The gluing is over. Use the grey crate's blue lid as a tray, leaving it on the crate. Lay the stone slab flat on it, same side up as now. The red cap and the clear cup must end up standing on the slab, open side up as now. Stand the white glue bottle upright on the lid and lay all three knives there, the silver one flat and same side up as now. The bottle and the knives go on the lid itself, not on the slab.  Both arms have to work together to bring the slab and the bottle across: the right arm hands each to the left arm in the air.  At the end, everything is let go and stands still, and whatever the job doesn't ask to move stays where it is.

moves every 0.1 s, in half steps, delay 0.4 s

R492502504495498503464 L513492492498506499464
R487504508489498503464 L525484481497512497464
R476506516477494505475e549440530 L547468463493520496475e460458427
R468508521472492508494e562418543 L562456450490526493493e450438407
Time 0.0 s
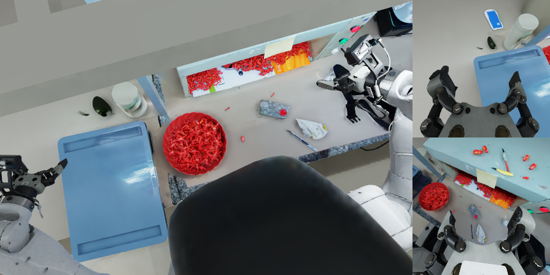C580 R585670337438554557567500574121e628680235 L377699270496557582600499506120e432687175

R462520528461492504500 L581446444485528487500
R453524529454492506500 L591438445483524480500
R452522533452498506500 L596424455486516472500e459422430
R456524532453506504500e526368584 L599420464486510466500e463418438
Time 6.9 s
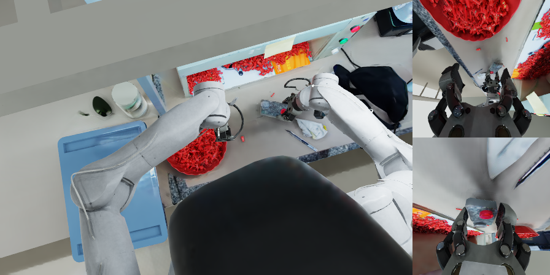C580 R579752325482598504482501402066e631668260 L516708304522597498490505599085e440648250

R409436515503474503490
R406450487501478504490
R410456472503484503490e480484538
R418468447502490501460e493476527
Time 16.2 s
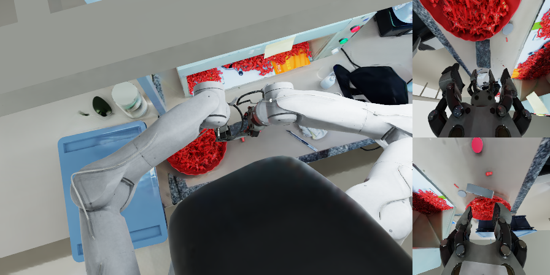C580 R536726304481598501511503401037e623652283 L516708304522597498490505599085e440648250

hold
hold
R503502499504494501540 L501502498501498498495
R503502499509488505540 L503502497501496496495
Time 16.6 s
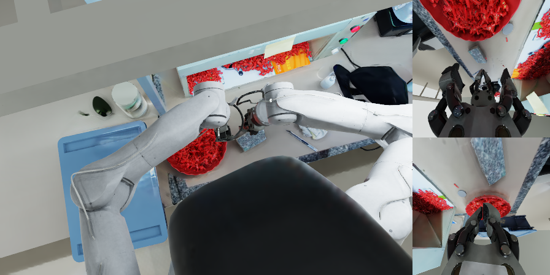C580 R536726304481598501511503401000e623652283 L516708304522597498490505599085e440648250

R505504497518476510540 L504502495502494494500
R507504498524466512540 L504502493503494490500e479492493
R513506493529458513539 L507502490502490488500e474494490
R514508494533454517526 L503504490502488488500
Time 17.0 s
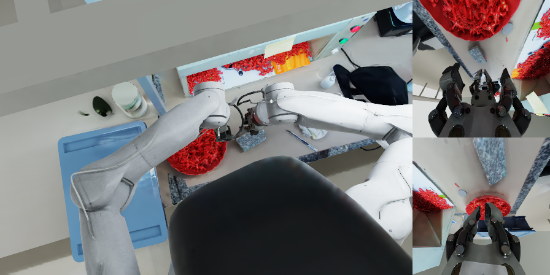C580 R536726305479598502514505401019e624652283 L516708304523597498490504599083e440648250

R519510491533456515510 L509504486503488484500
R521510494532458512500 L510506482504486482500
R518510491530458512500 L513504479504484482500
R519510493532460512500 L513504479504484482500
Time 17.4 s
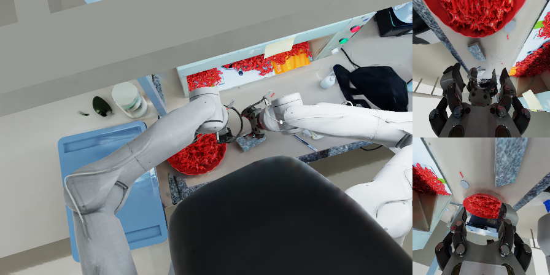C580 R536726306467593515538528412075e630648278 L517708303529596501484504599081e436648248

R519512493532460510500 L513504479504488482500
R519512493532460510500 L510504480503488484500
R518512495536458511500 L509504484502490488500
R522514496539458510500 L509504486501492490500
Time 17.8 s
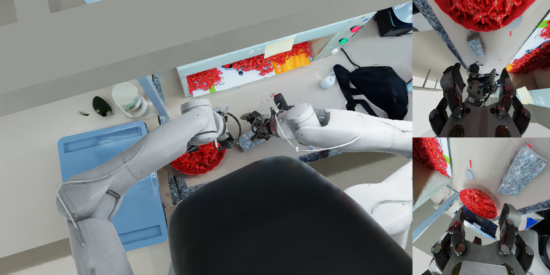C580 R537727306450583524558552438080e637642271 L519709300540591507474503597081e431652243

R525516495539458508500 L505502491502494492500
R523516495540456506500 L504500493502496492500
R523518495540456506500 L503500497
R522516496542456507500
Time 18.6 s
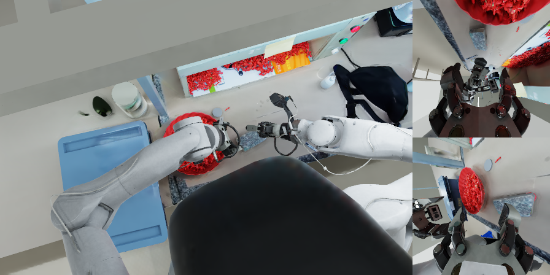C580 R541728305422558523562576519080e641637265 L521710295550585514466505594081e426658236

R521516500542456501500
R521518500542458501500
R522518503542458499500
R520516502543456497500
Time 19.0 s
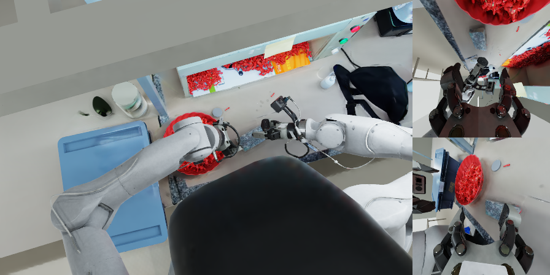C580 R544730304414549514547565561080e641638266 L521710295551585514465505594081e426658236

R520516504544454495500
R519516506544454495500
R518518508542454494500e496520501
R518518508540454494500e496520501
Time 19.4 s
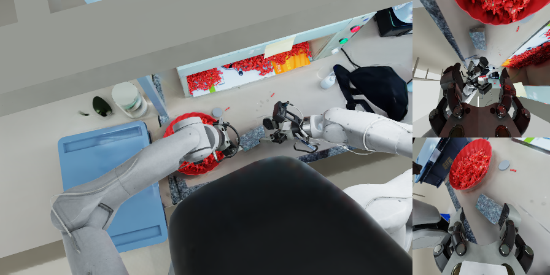C580 R549734301412548500522541589080e639641267 L521710295551585514465505594081e425658236

R517522505539456496500
R518524504539454496500
R512518508537458497500
R507514513534464500500
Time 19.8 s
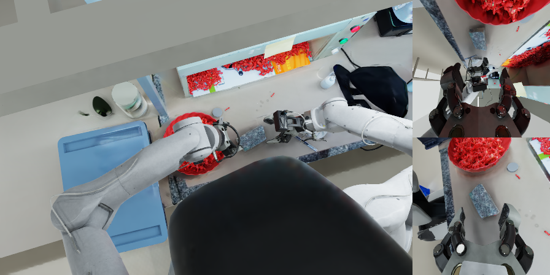C580 R553737301417555486490510599080e638644268 L521710295551585515465505594081e425658236

R501510511525476502500
R499506508516484501500
R499502502508492501500
hold
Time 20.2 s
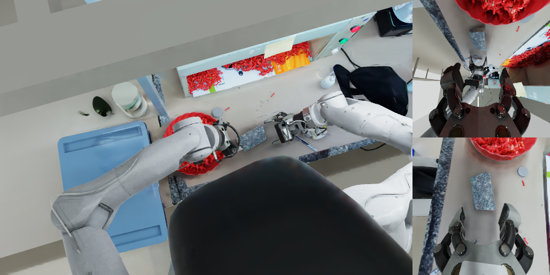C580 R557742300426563477459485590080e637646269 L521710295551585515465505594081e425658236

hold
hold
R485512495
R473522492
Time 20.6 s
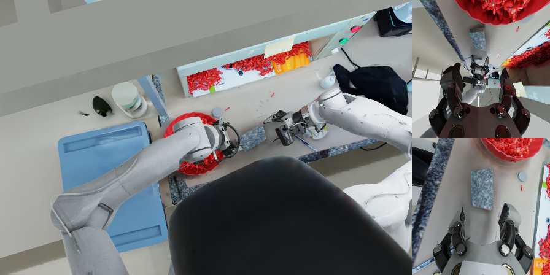C580 R558744301428565476450476583080e636648270 L521710295551585515465505594081e425658236

R457536484
R451544482
R459534485
R474520490
R489512496
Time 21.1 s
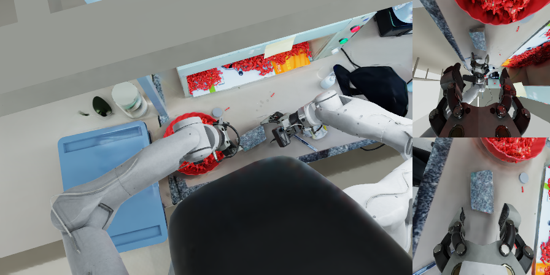C580 R554747301428565476450475583080e635650271 L521710295551585515465505594081e425658236

R492508498
R494506498
R494506498
R496504499500500500460
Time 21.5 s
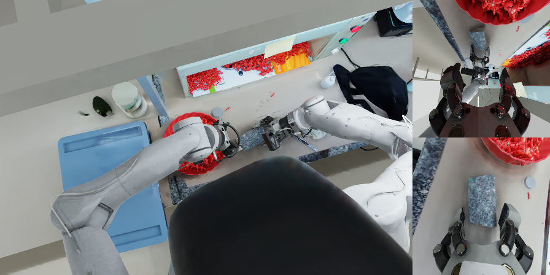C580 R548752298428565476450475583080e632655272 L521710295551585515465505594081e425658236

R498502499500500500460
R500502500500500500460
R500502500500500500460
R500502500500500500460
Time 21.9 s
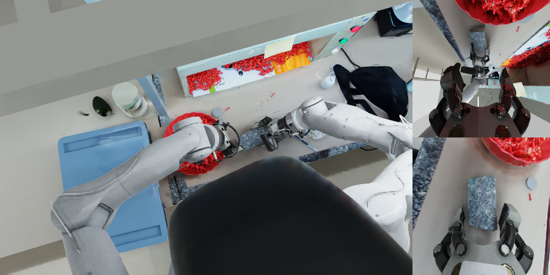C580 R547753298428565476450475583075e631656273 L521710295551585515465505594081e425658236

R500502500500500500460
hold
hold
hold
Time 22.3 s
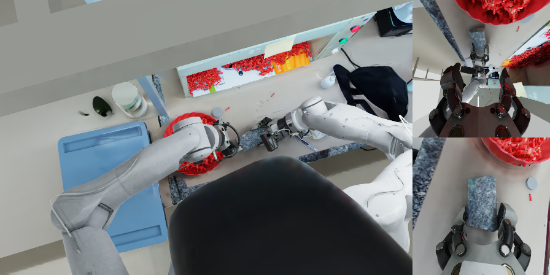C580 R546753298428565476450475583068e631656273 L521710295551585515465505594081e425658236

hold
R500496500
R500490500
R500482500
R500476500
R497474503
R496478505
R496486505
R497490503
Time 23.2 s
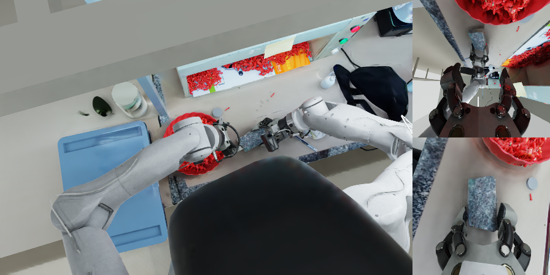C580 R547752297428565476450476583068e632655272 L521710295551585515465505594081e425658236

R497494503
R495494503
R495494503
R495494503
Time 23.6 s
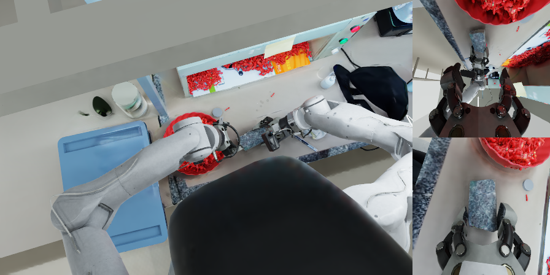C580 R547750297428565476450476583067e633653272 L521710295551585515465505594081e425658236

R497496501
hold
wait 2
R500494500498502499490 L503508499499500502500
R500490500 L506518500
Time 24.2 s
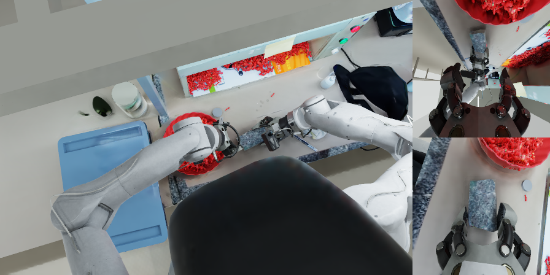C580 R547749298428565476450476583067e633653272 L521710295551585515465505594081e426658236

R499484502499504497490 L515536500500500506500
R502480501497506495490 L519548500499500508500
R500476500497508495490 L527562496498500514500
R502474501498508493490 L530572499498498520500
R503474499498506493490 L533576496496498526500
R503476499497506495490 L533578496497498530500
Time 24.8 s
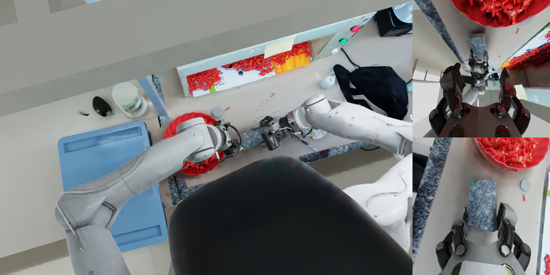C580 R546747298428565476452478585067e634652271 L522714296548586515465503594081e429659237

R500482500497506497490 L528566496497498529500e584522518
R502486501 L525556495498498525500e576520511
R502494501 L518540495498498518500
L514530496500500515500
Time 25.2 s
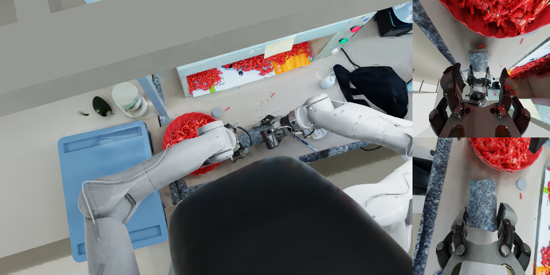C580 R546742298430568479456481588067e636648270 L528728296535593515463499593081e440662242

L507516498502500507500
L503508497
hold
hold
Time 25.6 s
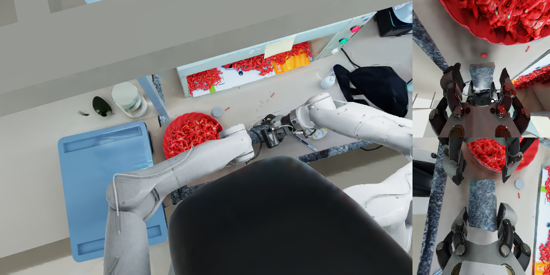C580 R546739298430568479457483589067e637646270 L533737296520597515462494592081e453665244

hold
L507514504497500501504
L513528511496500501500
L522526511
L526516510
L527504508
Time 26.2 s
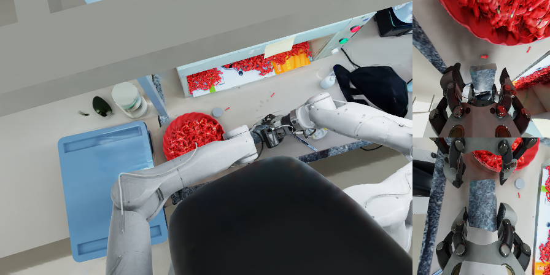C580 R546739298430568479457483589067e637646270 L534739296518597516462492592081e456666245

L523500507
L513500504498500499460
L506500502498500499460
L500500500500500500460
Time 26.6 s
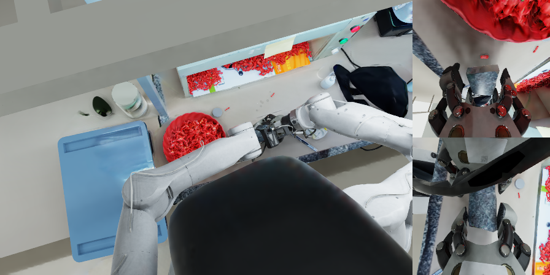C580 R546739298430568480457483589067e637646270 L538743298518597514462494592084e462666245

L501500498500502500460
L503500499498502499460
L503500499498500499460
L501500498
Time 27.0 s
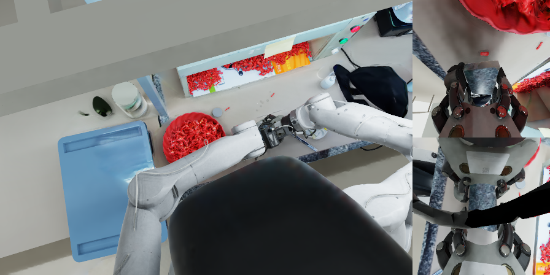C580 R546740297430568479457483589067e637646270 L540743299518597514462494592067e465666245

hold
hold
hold
R499498502501500498517
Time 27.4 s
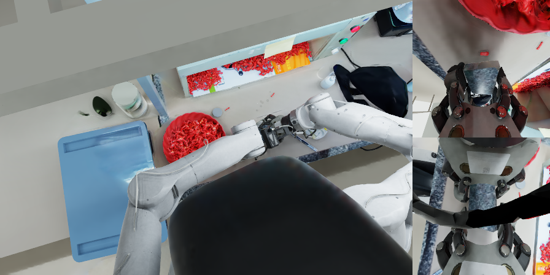C580 R546740298430569479457483589067e637646270 L540743299518597513462494592067e465666245

R499498502501500498517
R499498502500500500515
R503504497
R504504495
R504504495
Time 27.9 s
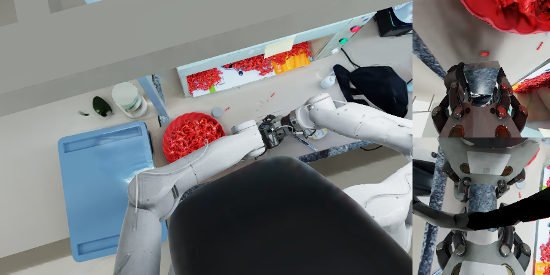C580 R546739298430569480457483589073e637646270 L540743299518598513462495592067e465666245

R503504497
R513494500
R523484505
R538470512
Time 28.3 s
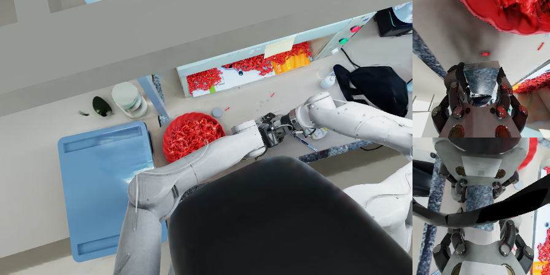C580 R546739298430568480457482589082e637646270 L540743299518598513462495592067e465666245

R545460516
R541464515
R534472513
R517484507
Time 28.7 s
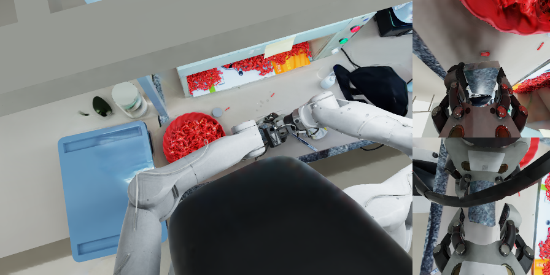C580 R549737298430569479457484589082e638644269 L540743299518598513462495592067e465666245

R507494504
R499498502
hold
L502490501
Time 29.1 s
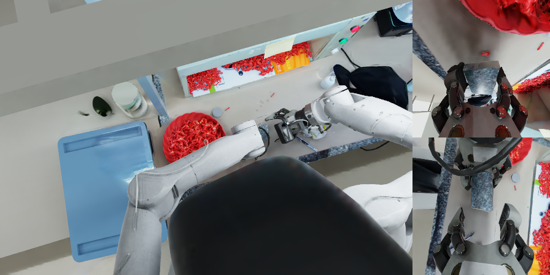C580 R556731300430569479457484589082e640638266 L540743299518598513462495592067e465666245

L502482501
L501464504
L500452506
L497450501502504501490
L493454496502510501490
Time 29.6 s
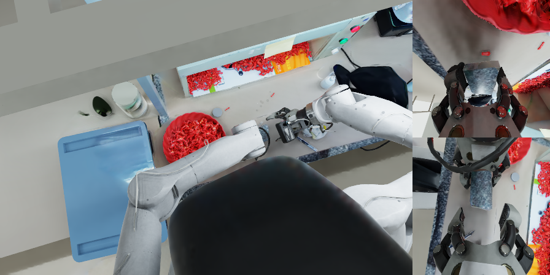C580 R557731301430569479457483589082e641637266 L541742299518598512462495592067e464665246

L481468488502516501490
L474478481502520501490
L465484472499528502490
L460482466499534504490
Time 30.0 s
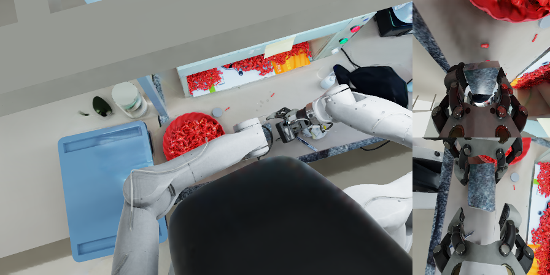C580 R557731301430569479457483589082e641637266 L541734298518598512464495593067e462663247

R492502504501502498476 L445480462501540504490
R485504508501504496476 L435476454503546503490
R469506513499506496484 L419476451503548503490e409454490
R459508516498506493500 L411474451503550505490e409450484
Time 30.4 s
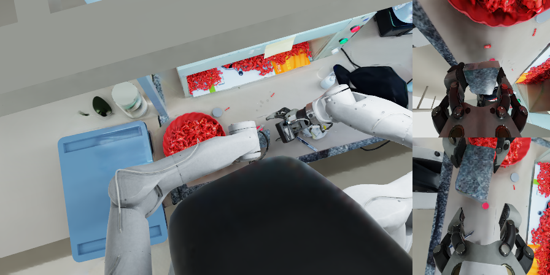C580 R557731301430569479457483589082e640638266 L537730293519598509482495598067e453661247

R447510523499508491500 L399472455502550507490
R439510527501510492500 L394472458503548505490
R430512530499508491500 L387474464503542505490
R425514531497508491500 L386478470503538505490
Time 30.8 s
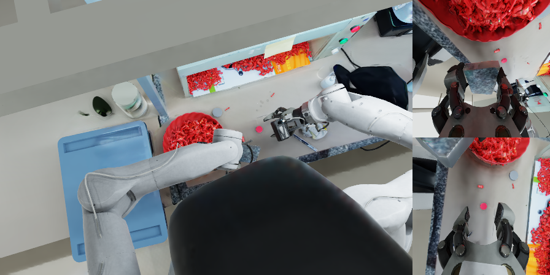C580 R553732303432571482460485590059e639640268 L524725282519598503516493598067e438655245

R419514537497508491500 L390480478503532503490e425442447
R419514537497506489500 L395482481501526503490e437408459
R419512537498504487500 L397484486503522505490
R421512538498504485500 L402486492504520508490
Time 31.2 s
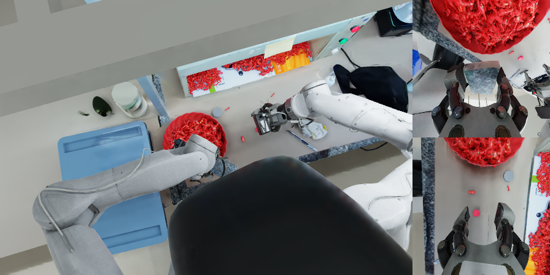C580 R542735309437577485465489593059e634648273 L504720272516599498549493587067e420645238

R428512534500504481500 L406488493502518507490e472418464
R434512529501504477500 L403488495503516505490e473430458
R444508524502502475500 L395490500503514505490
R452506520502502473500 L393490500501514504490
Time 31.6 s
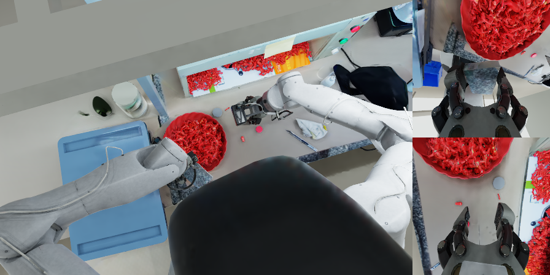C580 R528739317445582487469494595059e622658281 L485717267514599497566493575067e408631229

R460504519505504470500 L386492504503514505490
R464504514505504470500 L379492506505514506490e492436460
R472502508504502474500 L372494506502514507490e498440466
R479502506505502478500 L369492509501514509490
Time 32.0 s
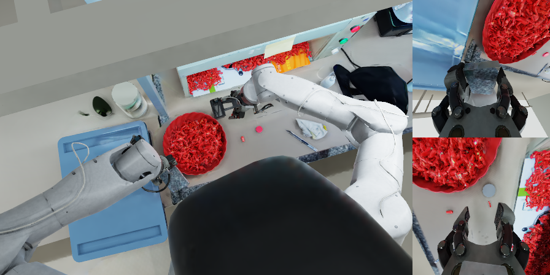C580 R517742323460591489471499596059e607663289 L466715265511599496576494565067e402618220

R486502504503502484500 L371496512502512507490
R490502499502502488500 L373498510502512507490
R496502499502500494500 L373500510501514509490
L377502511502516507490
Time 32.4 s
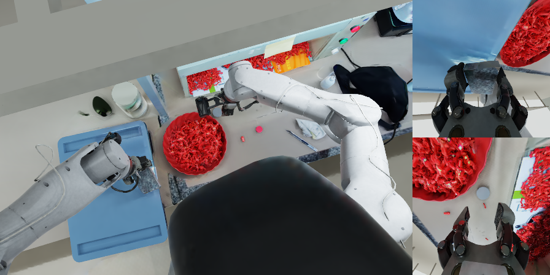C580 R512743326479598493474501596059e594664294 L444715265508600496584496554067e400609213

L388504511502516507490e493510489
Re499486508 L395506507500516506490e494516492
Re499484510 L419508504501518504490
R503500503 L430508503501516504490
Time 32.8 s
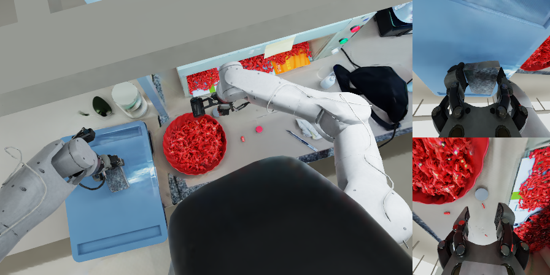C580 R510744326485599495474501597059e589664295 L420715266503600497590498543067e400605209

L448512500499514504490
L458516499499510504490
L479524500
L488532498
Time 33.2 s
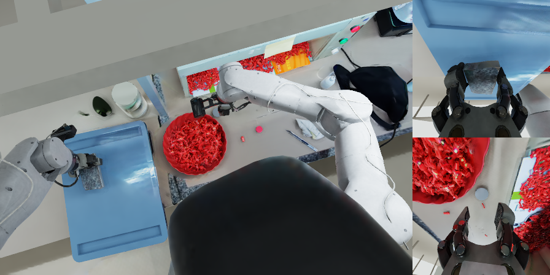C580 R510744326486599495474501597059e589663296 L402716268499600498595501530067e399607208

L496528499
L498518499
Re498486508 L497510503
Re498486508 L497506503
